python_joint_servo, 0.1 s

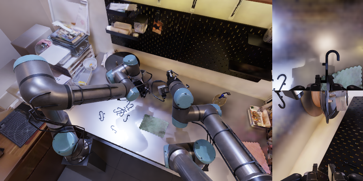R joints 99 -122 144 -169 -94 -284, 394 -190 330, 84 5 -55, 51 32 80, 22. L joints 37 -79 112 -130 -107 152, 366 -41 149, -16 -28 -94, -42 -85 33, 15. Camera -192 -24 1038, 56 3 -83, 6 -100 0
right.servo_j([1.720, -2.131, 2.515, -2.945, -1.648, -4.952])
right.gripper.move(0.022)
left.servo_j([0.637, -1.385, 1.950, -2.272, -1.876, 2.652])
left.gripper.move(0.015)

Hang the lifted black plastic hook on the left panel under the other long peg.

right.gripper.move(0.023)
left.servo_j([0.718, -1.327, 1.807, -2.145, -1.999, 3.015])
left.gripper.move(0.000)
